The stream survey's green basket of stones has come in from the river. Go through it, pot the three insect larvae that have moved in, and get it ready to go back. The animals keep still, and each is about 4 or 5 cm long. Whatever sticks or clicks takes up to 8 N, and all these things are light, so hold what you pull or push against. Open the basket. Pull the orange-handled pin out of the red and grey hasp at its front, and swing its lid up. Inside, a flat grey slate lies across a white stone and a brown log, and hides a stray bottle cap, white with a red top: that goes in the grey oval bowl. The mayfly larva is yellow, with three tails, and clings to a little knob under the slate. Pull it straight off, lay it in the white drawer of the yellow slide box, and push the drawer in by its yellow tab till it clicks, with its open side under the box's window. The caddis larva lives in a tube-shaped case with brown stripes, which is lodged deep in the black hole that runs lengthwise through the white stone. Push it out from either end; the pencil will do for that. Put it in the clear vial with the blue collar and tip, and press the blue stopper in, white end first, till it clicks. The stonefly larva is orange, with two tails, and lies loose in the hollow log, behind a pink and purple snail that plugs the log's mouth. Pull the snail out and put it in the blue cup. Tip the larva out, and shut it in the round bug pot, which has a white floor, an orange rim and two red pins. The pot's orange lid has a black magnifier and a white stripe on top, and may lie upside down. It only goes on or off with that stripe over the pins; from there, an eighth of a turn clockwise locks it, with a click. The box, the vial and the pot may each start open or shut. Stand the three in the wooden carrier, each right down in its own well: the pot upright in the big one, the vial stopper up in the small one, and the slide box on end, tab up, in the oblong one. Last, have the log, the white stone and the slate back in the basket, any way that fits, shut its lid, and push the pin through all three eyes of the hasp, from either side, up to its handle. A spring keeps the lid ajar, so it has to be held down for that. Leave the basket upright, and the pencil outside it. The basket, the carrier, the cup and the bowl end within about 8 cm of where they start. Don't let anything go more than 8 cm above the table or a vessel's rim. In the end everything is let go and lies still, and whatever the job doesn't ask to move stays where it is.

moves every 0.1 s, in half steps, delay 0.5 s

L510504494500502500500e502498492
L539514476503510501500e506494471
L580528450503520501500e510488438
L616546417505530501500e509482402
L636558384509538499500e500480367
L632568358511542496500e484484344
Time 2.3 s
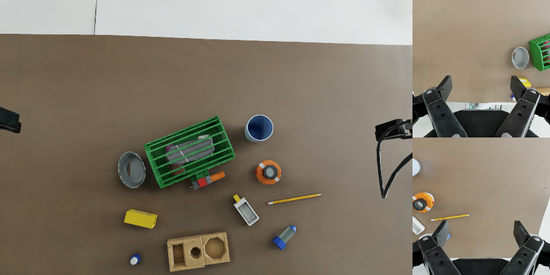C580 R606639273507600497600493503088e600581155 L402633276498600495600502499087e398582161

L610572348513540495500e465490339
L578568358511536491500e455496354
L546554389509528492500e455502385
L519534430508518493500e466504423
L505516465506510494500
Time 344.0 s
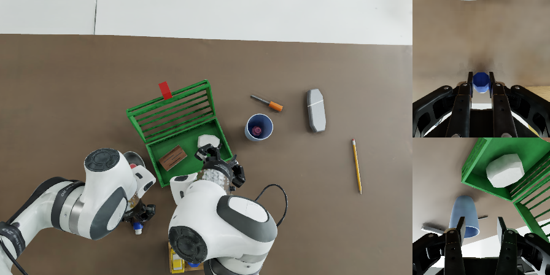C580 R521684271528582550420491559047e581584160 L454715218503587451600499503025e409584164

R566498528500512500500 L496450493534494522490
R544498518500508500500 L502446492539494523490
R520498507 L506440494545492524490
R504500500 L515436494550490526490
L522432489554490524490
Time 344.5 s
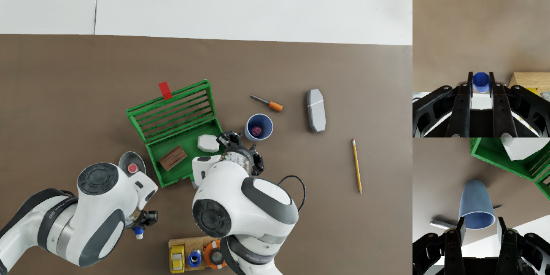C580 R535684279533582547426491566047e583584162 L457702217500593463600503506025e403580152

L530434487556490523490
L534440487557490522490
L540448485559490521490
L546454484558490519490
L551460484559490516490
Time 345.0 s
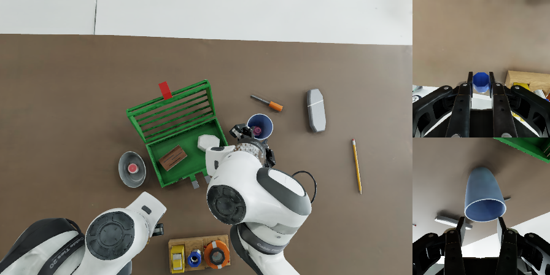C580 R542684282535582546429491570047e585584162 L461691214490598485599512512025e398579138

L555462486559490516490
L559464486559490514490
L565464487559492514490
L568464490560492511490
L571464490560492511490
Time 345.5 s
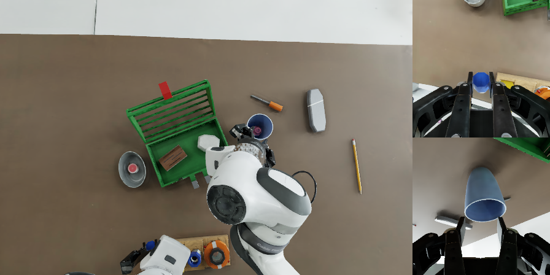C580 R542684282535582546429491570047e585584162 L470681209480596517596516522025e395581125

L567476495555490509490
L568488497549490508490
L567502502544492507490
L566512505541492506490
L564528506535492505490
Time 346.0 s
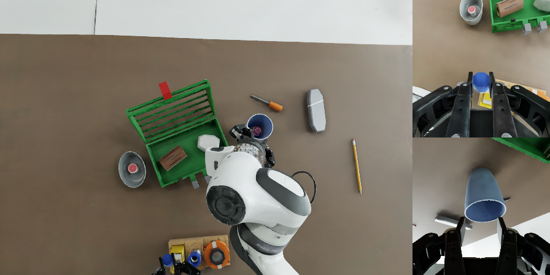C580 R542684282535582546429491570047e585584162 L481677202473583548594513531025e397582120

L563536504531494500490
L559536505522494498490
L550534510512494497490
L541528515507494496490
L536522518503496493490
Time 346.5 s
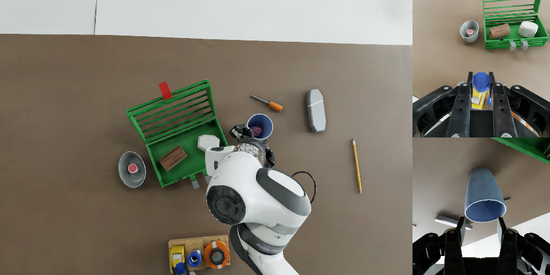C580 R542684282535582546429491570047e584584162 L489677197468562571593507536025e406582123

L532514518503496493490
L528506516504498495490
L528500516506498494490
L528500516506498494490
L529502513506498494490
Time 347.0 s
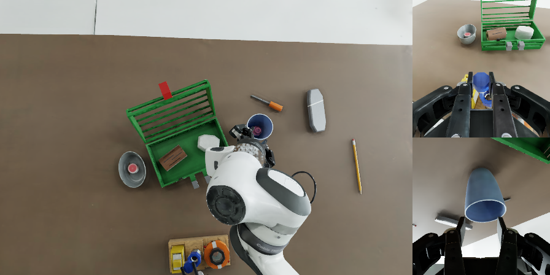C580 R542684282535582546429491570047e584584162 L493685196465553577592505538025e417582140

L529498513506498494490
L528494511506498494490
L528492509506498494490
L530492508506498494490
L530492508504498495490
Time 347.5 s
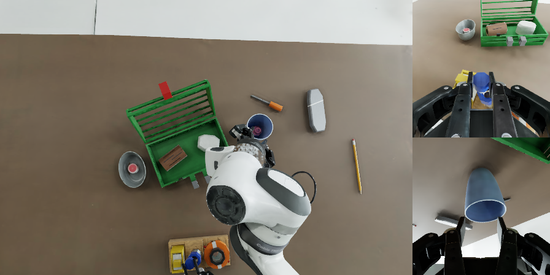C580 R542684282535582546429491570047e584584162 L494689196465554577592505538025e420583146

L528492509503498493490
L529492510503498493490
L529492510503498493490
L529492510503498493490
L529492510503498493490
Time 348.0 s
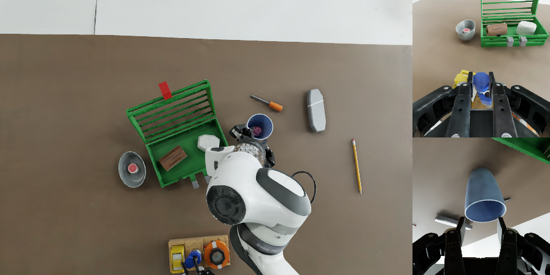C580 R542684282535582546429491570047e585584162 L494690197465553577592505539025e420583147

L529492510503498493490
L527492510503498493490
L524494509
L515498505
L509498504
L508498505
L508494505
L508494505
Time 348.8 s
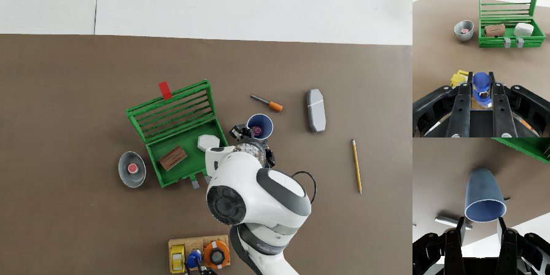C580 R542684282535582546429491570047e585584162 L496689197465553578592503539025e421583149

L508494505
L507496503
L505496504
L505496504
L505496504
L505496504
L505496504
L507496503
L504498502
L504500502
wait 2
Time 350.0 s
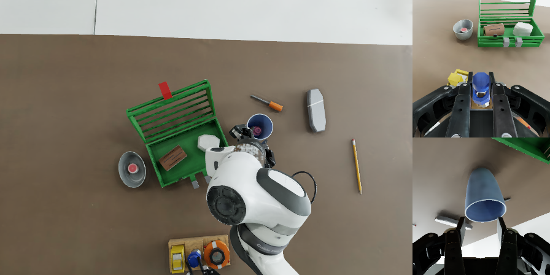C580 R542684282535582546429491570047e585584162 L497689197465553577592502540025e422584151

hold
hold
hold
L498500497507500496490
L495502491511500491490
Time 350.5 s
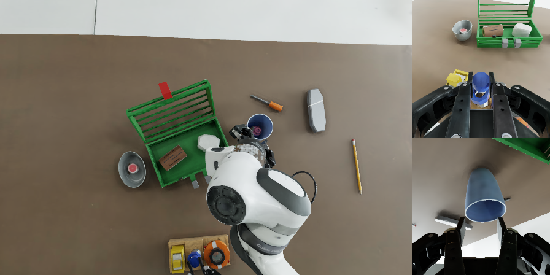C580 R542684282535582546429491570047e585584162 L497689197465553578592502540025e422584151

L492504486516500488490
L488506484517500490490
L487506487513502495490
L489506490508502498490
L492504495
L493502497
L493502497
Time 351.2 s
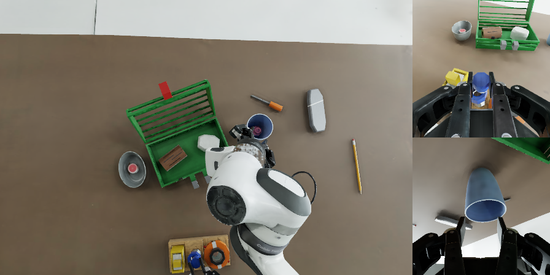C580 R542684282535582546429491570047e585584162 L498689197467551580591496540025e423584152

L493502497
L493502497
L493502497
L493502497
L495502499
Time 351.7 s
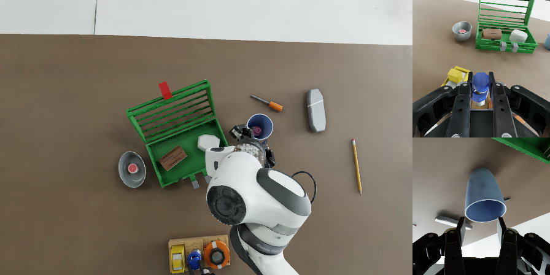C580 R542684282535582546429491570047e585584162 L497689196468549581591492540025e423584151

L496500500
L498498504
L498496504
L500496504
L500506504
L500516504
L499518503
L501524502
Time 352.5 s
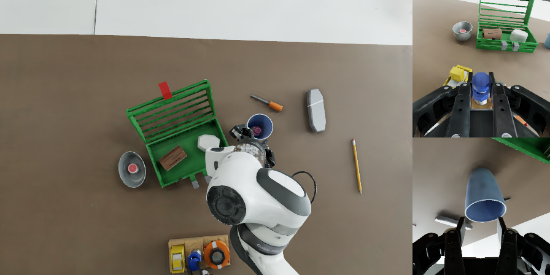C580 R542684282535582546429491570047e585584162 L496690195469548582592492539025e423584151

L501526502
L504526502
L503524501
L503528498
L504528500
L506532499
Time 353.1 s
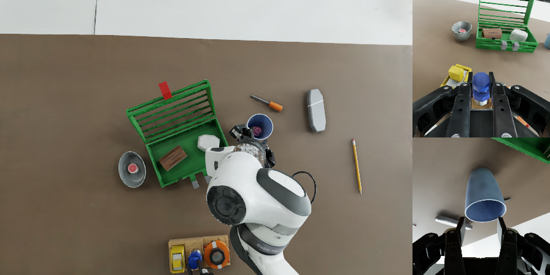C580 R542684282535582546429491570047e585584162 L496692196469547583592492539025e424585153

L506532499495498499490e515510514
L505532501492498498490e514508512
L505532501492498498490
L504532502492498498490
L504532502491498496490
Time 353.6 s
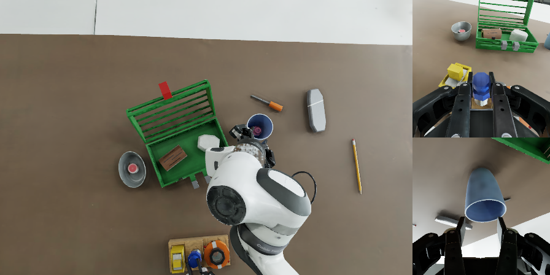C580 R542684282535582546429491570047e585584162 L496693196469545584592491538025e426586155

L504532502491498496490
L504532502489498497490
L504532502489498497490
L504532502489498497490
L504532502489498497490
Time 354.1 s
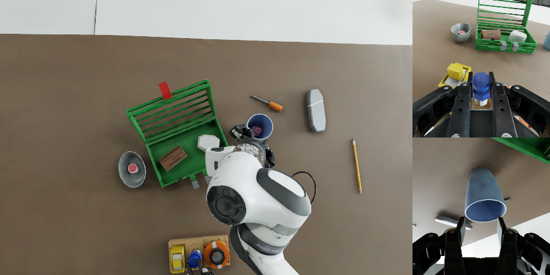C580 R542684282535582546429491570047e585584162 L496693196469544585592491538025e427586154

L504532502489498497490
L503532501489498497490
L503532501489498497490
R516496507502512511500 L503518501489498497490
R529494513502526520500 L502506499489498497490
R542492519506536529507 L502506499489498497517
R546490526508542533507 L502506499489498497517
R545494529509544534507 L507498484489498497517
R543498525507544535500 L511488472492498498512
R540502525507546535505 L513474460493496500500
R540504525507546535505 L517466450
R540506525506548534506 L510468459
R540508525505548532500 L504472472e495494475
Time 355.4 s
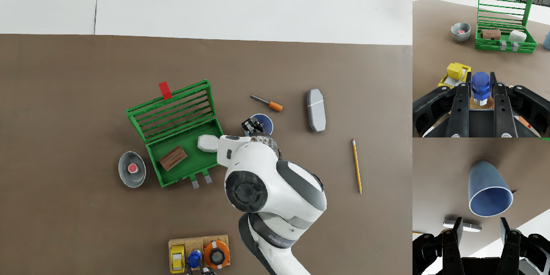C580 R548683284532586541443483580054e587584162 L497694195470544584592491538035e427586154

R539510526504550530500 L498480485e494494478
R538512529504550530500 L493484492
R537516531501550530507 L492482495
R538518533501550530507 L492482495
R539520537500550528507 L492482495
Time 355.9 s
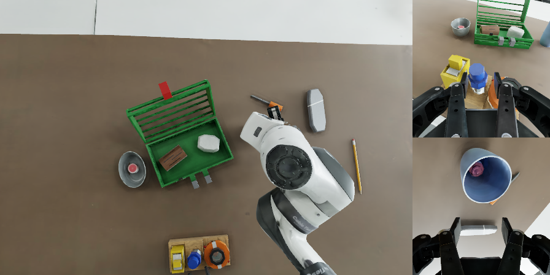C580 R558683288524591535472472592059e590583163 L500692190471547583592490538041e427586153

R537522543499552526500 L494482494
R537524546498552524506 L495482496
R536526548498552524506 L495484496
R538526547495554524507 L493486497
R538526547494554522500 L493486497
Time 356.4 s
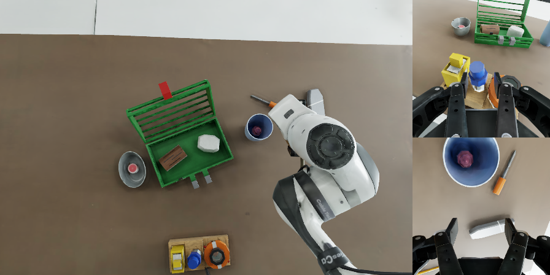C580 R567684289516595528505471595067e592584164 L500692189470547583592490539041e428586153

R538526545493554520500 L493486497
R539526542491554520500 L493488497
R538526540489554521500 L495488499
R541526541488554519500 L496488498
R541526541487554517500 L496490498
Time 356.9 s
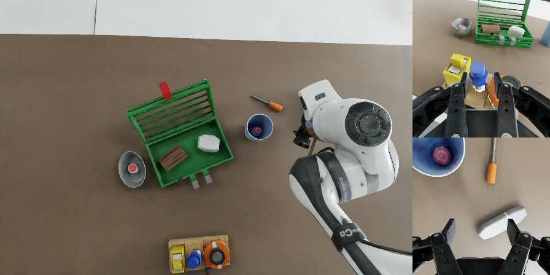C580 R575687293508597523539476589073e593585168 L500691189470548582592491539041e427586152

R539530542487554517500 L496492498
R536532541484554516500 L497492499
R538536540484554516500 L497492499e494496482
R538538540483554515500 L497492499e494496482
R536538541483554515500 L499494498
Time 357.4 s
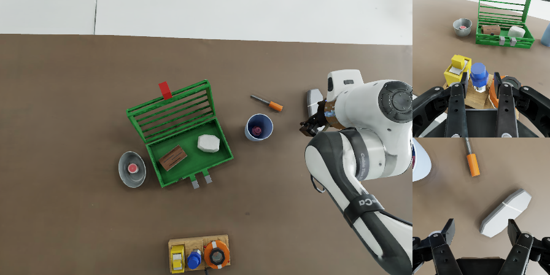C580 R584690298500599517567488573074e594587173 L500691189469548582592491539041e427586151

R532538539484550512500 L501496497
R529536536484546512500
R525534534485542509500
R524534532485540509500
R523536531484540508500
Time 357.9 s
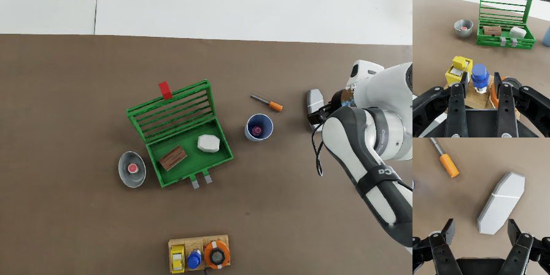C580 R592694301493599509587502549074e595591180 L499690189468547582591492540041e427586150

R523538531484540508500
R515542529487532505500
R506542526490522503500
R499540522492514502500
R496536516494512501500
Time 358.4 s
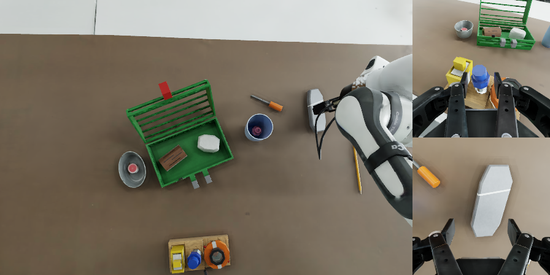C580 R598699304487599504596512524074e597596187 L499690189468547582591492540041e427585150

R496532516496510500500
R498532515496510500500
R499532517496510500500
R499530517497508499500
R500524519497508499500
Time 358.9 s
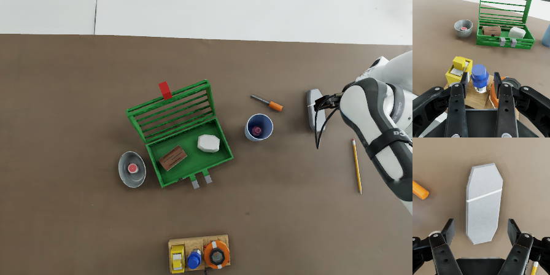C580 R600704306483599501598516510074e598600192 L499690189468548582591492540041e426585149

R498520520499506498500
R498516520500506500500
R498514520500506500500
R498514520500506500500
R500514519499506498500
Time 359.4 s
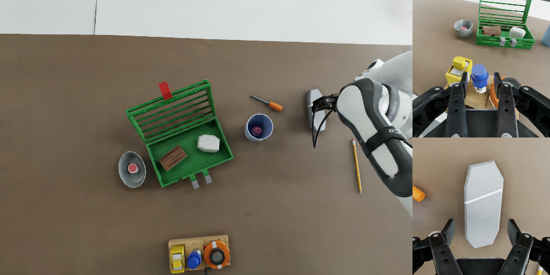C580 R600707305483599499598517507074e598601193 L499690189468548582591492540041e426585149

R500514519499506498500
R500514519499506498500
R500516519499506498500
R500516519499506498500
R499514517
R499512514
R498510513
R500508512
R500508512
R499508510
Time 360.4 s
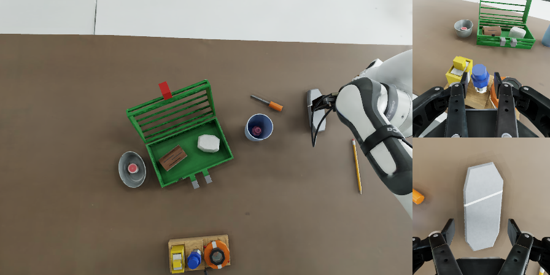C580 R600708306483598499598517506074e598602194 L499690189468548582591492540041e426585149

R498508508
R500508507
R500506507
R500506507
R500506507
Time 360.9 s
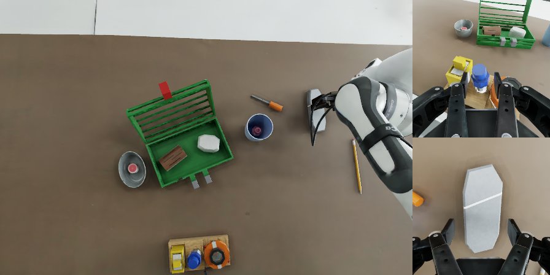C580 R600709307483599499598517505074e598603195 L499690189468548582591492540041e426585149

R500506507
R500506507
R499506505
R499504503
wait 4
R497514499
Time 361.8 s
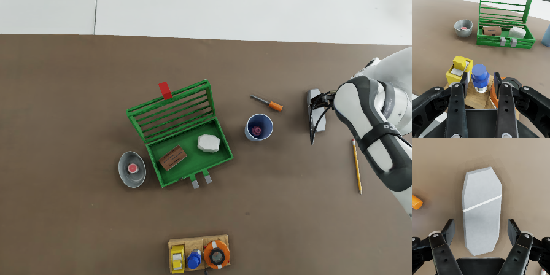C580 R600709308483599499598517505074e598604196 L499690189468548582591492540041e426585149

R496526498
R495534499
R497530499
R497528499
R497522499
R497520499
R496520498
R498522497
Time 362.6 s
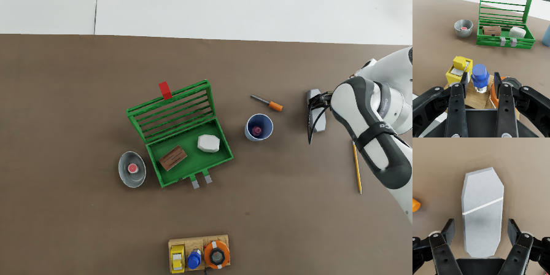C580 R599712308483599498598517504074e598605197 L499690189468548582591492540041e426585149

R498522497
R498516497
R497510495
R497506495
R499502494
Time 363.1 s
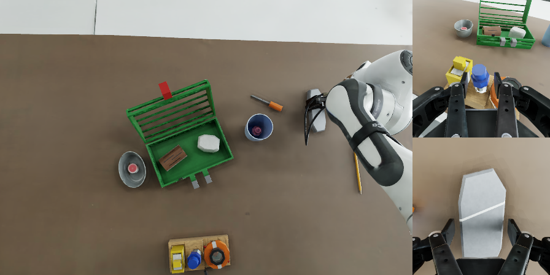C580 R599716308484599498599517505074e597606198 L499690189468548582591492540041e426585149

R500502496
R500502496
R499502494
R499502494
R497502495
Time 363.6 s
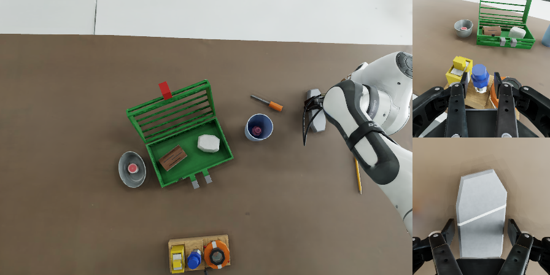C580 R598718308484599498599516505074e597607199 L499690189468548582591492540041e426585149

R497502495
R499502494
R499502494
R499502494
R499502494
R499502494
R499502494
R499500494
R497498495
R497496495
R497496495
R499496494
R499496494
R499496494
R499496494
R499496494501500502460
R499496494501500502460
R499498494500498500460
R498502492498498501460
R498500492498498501460
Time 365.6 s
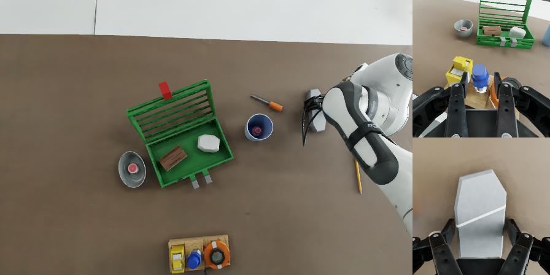C580 R598719308484599499599516504074e597607199 L499690189468548582591492540041e426585149

R498500492498498501460
R498500492
R498500492
R498500492
R499500494
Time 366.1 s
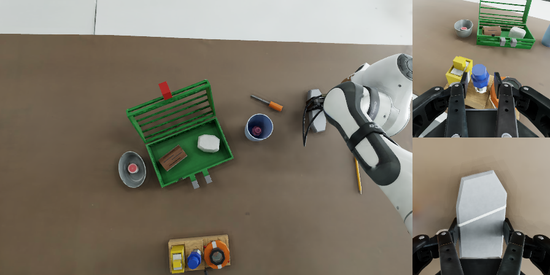C580 R599718309483599500599517504062e597607198 L499690189468548582591492540041e426585149

R499500494
R500500496
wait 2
R498470497
R498442497498500501490
R479402492496512498490
R462370488492526495490
R440358482490538492490
R427362479489544486490
R423394476490542483490
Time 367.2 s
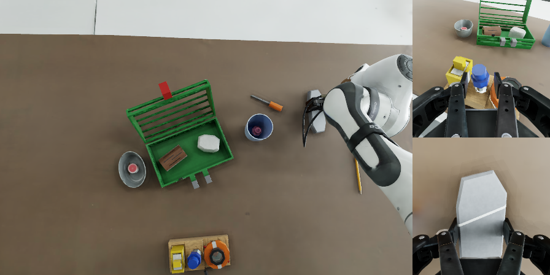C580 R598718308483599499598517504061e597606197 L499690189468548582591492540041e426585149

R426424477490538483490
R432448480491534482490
R437466480491534482490
R437474480491534482490
R434476479492534484490
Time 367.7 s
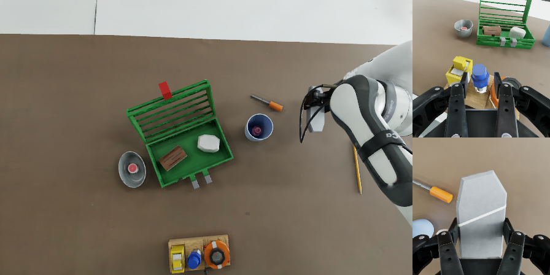C580 R587697304481598497597518486061e595599190 L499690189468548582591492540041e426585149

R431476478494534482490
R430474477494532482490
R430474477496532481490
R427474476496532481490
R428474478496534481490
